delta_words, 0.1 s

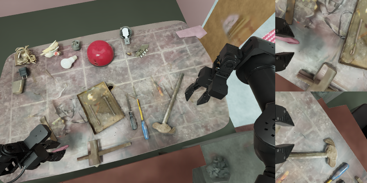R 254 655 197, -13 95 -30, -92 0 39, 42. L -345 698 -15, 11 99 10, 72 -1 -69, 35. Camera 774, 0 94 34, 100 0 0

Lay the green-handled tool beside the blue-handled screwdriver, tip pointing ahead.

R tipaway 0 open 1 L left 20 up 2 near 9 tipaway 1 cw 4 tipright 1 open 1
